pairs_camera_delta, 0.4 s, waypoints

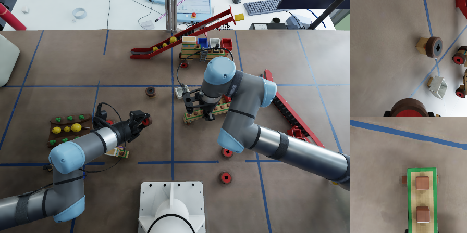R 131 -16 679, 3 36 93, -25 -90 36, 33. L -125 16 621, 50 -30 81, 33 -80 -50, 52. Camera 699, 1 -32 -95

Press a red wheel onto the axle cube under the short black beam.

R: position x=+0 y=-6 z=-17 rotation rx=-0.3 ry=+0.0 rz=+0.0 grip=-32 | L: position x=+0 y=+0 z=+0 rotation rx=+0.0 ry=+0.0 rz=-0.1 grip=-41
